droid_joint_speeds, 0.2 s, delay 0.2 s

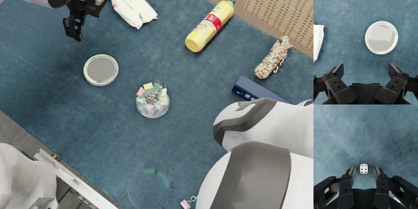R joints 12 10 -2 -154 22 158 -8, 372 -184 28, -11 11 -99, -74 -67 1, 36. L joints -26 -1 43 -148 2 147 51, 425 381 131, 0 0 -100, -98 -17 0, 85. Camera 55 -116 902, 34 24 -91, 58 -82 0

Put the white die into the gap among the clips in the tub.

[-0.02, 0.00, 0.02, 0.00, 0.00, 0.01, 0.00, 0.58, 0.00, 0.00, 0.00, 0.00, 0.00, 0.00, 0.00, 0.00]
